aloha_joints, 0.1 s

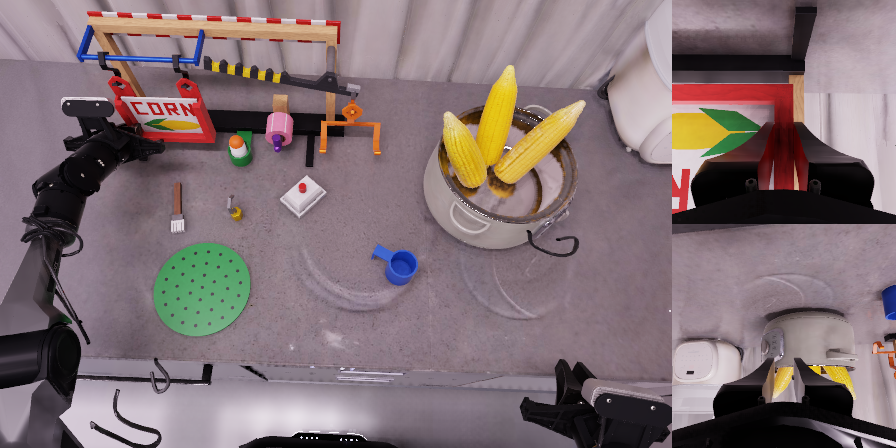R joints -26 32 -35 23 49 -27, 199 -326 172, 81 -10 -58, 12 99 0, 16. L joints 11 124 -103 -27 21 31, 613 379 102, 83 0 -55, 0 100 0, 14. Camera 139 0 772, 40 -1 -91, 3 -100 2
[0.185, 2.169, -1.803, -0.466, 0.361, 0.541, 0.16, -0.461, 0.551, -0.618, 0.409, 0.850, -0.477, 0.19]

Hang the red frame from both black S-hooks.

[0.181, 2.162, -1.797, -0.456, 0.360, 0.539, 0.00, -0.461, 0.551, -0.618, 0.409, 0.850, -0.477, 0.19]
